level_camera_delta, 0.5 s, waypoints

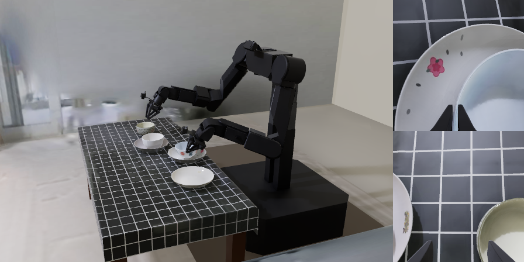R -275 676 2092, -53 81 -26, -35 8 93, 42. L -42 738 1742, -61 78 10, -17 -26 95, 4. Camera 808, 0 34 94, 100 0 0

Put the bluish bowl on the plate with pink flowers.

R496504543502500500501 L501506501500501500498
